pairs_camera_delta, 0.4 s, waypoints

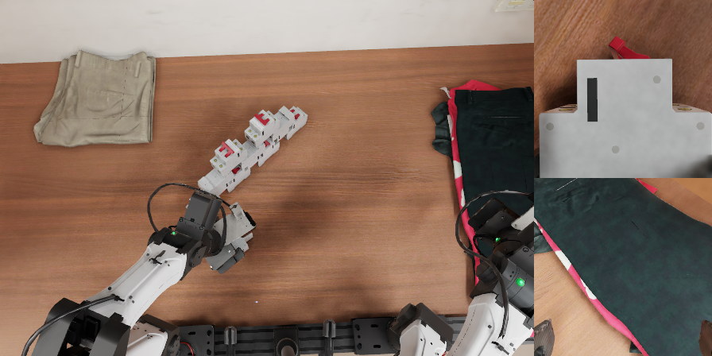R 461 82 716, 52 -29 80, 74 62 -26, 89. L -87 145 891, 34 11 93, 58 75 -30, 76. Camera 904, -1 -36 -93

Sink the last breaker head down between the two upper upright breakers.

R: position x=+0 y=+0 z=+0 grip=-1 | L: position x=+6 y=-77 z=-108 rotation rx=+6.9 ry=-8.5 rz=+16.6 grip=-11
